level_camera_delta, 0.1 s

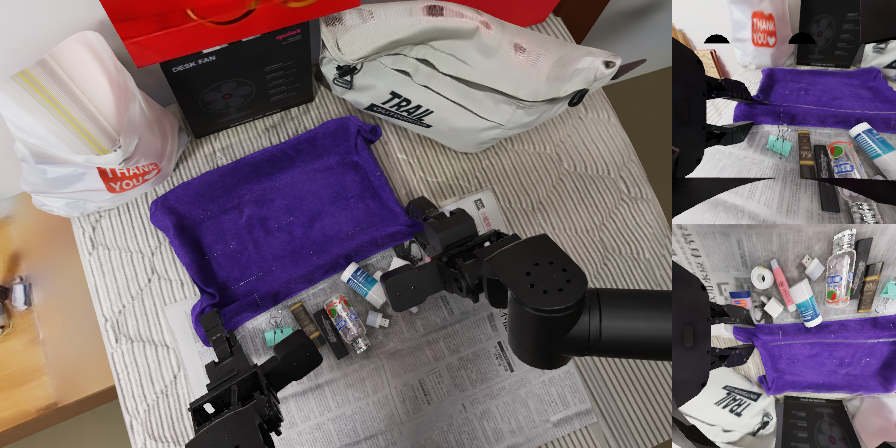R 127 923 277, -21 86 46, -35 -50 79, 35. L -184 924 109, -35 74 57, 39 67 -63, 39. Camera 961, -1 96 29, 100 1 0

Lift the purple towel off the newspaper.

R501500499499500499487 L501501499499500500487
